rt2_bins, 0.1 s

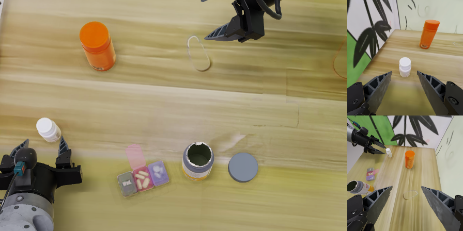R 476 -27 181, -7 64 -77, 99 10 0, 66. L 288 239 48, 80 12 -59, 15 -99 0, 57. Camera 100 8 850, 30 2 -95, 5 -100 0

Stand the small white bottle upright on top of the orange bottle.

0 128 128 128 128 128 128 52 134 129 124 128 128 128 81
